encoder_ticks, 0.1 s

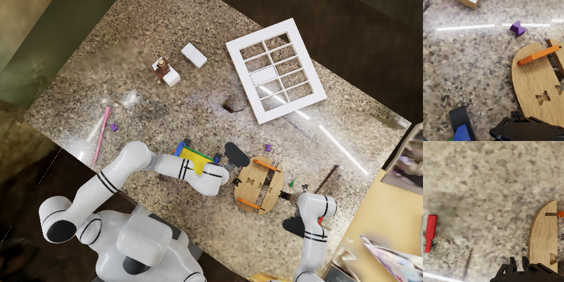R joints 45 62 -119 -69 -95 -89 14, 356 -353 30, 0 1 -100, -9 100 1, 16. L joints -99 -110 135 56 102 71 119, 332 -139 18, 13 -22 -97, -28 -94 18, 3. Camera 292 -54 1163, 10 5 -99, 48 -88 1
2557,2759,696,1265,967,1032,2204,16,919,793,3578,2688,3203,2856,3396,3

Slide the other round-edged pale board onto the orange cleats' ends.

2555,2761,695,1264,966,1036,2206,15,918,790,3579,2685,3204,2855,3397,3
